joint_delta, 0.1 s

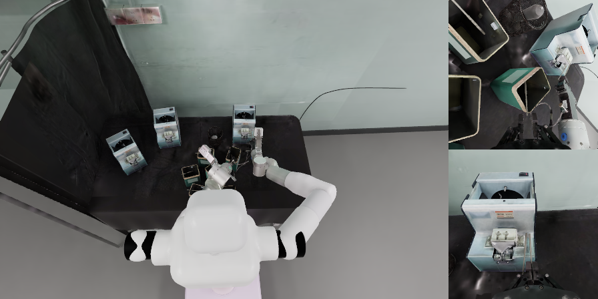R joints 64 43 -98 -85 91 -8 -44, 607 -209 92, 88 -1 -48, -1 -100 0, 2. L joints -15 -11 40 -102 -77 5 80, 439 -83 156, 60 -25 -76, 53 -59 61, 13. Camera -128 -20 1319, 48 -2 -88, -1 -100 1

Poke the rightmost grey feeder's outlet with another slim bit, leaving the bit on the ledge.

R496496499508497495504498 L500500500500500500500501
